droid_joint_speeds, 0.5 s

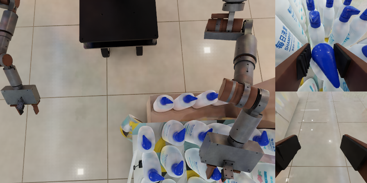R joints -101 78 114 -98 25 47 -11, 659 -473 -94, 72 -1 -69, -1 -100 0, 72. L joints -139 -81 108 -71 -12 67 -14, 931 320 238, 73 -20 -65, -26 -97 1, 37. Torso joints 271. Base. Camera 770 81 861, -19 1 -98, 6 100 0

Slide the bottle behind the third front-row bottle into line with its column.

[0.00, 0.00, 0.00, 0.00, 0.00, 0.00, 0.00, 0.00, 0.02, 0.00, 0.00, 0.00, 0.00, -0.02, 0.00, 0.65, 0.000, 0.000, 0.000, 0.000]
